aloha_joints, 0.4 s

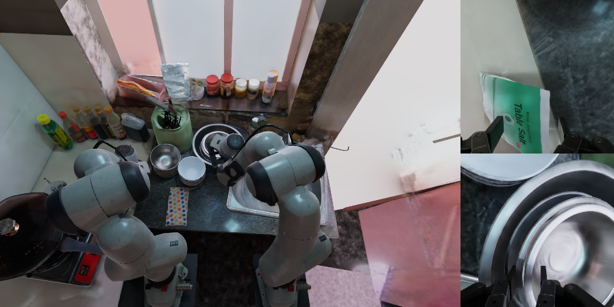R joints 27 18 -6 -138 -17 180 -69, 548 1 93, 40 14 -91, 86 28 42, 30. L joints 16 0 12 -157 31 155 18, 346 447 74, -6 20 -98, -33 -93 -17, 69. Camera -168 -5 1225, 54 -2 -84, 0 -100 3
[0.284, -0.001, 0.217, -2.736, 0.546, 2.711, 0.322, 0.79, 0.475, 0.315, -0.099, -2.402, -0.297, 3.147, -1.210, 0.34]

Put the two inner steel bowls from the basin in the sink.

[0.286, 0.022, 0.221, -2.739, 0.582, 2.734, 0.263, 0.78, 0.526, 0.332, -0.147, -2.393, -0.308, 3.156, -1.181, 0.34]
